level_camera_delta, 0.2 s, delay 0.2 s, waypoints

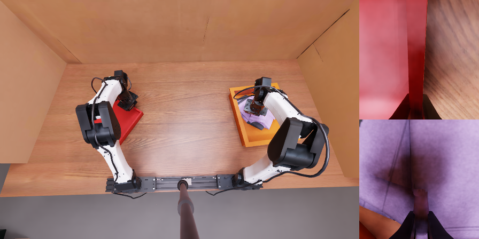R 402 725 300, 29 95 10, 89 -23 -39, 9. L -273 766 345, 3 100 -2, 52 0 85, 8. Camera 796, 0 94 33, 100 0 0

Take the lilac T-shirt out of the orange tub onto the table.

R500499501500501500491 L482496490499454503492
